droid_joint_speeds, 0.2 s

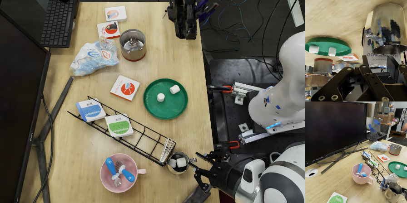R joints 44 1 16 -156 -66 121 153, 312 195 120, 61 -50 -62, 64 77 0, 36. Camera 454 275 851, 0 -37 -93, -100 1 0

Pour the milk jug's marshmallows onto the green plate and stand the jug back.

[-0.12, 0.09, -0.15, 0.00, -0.29, 0.11, 0.07, 0.60]
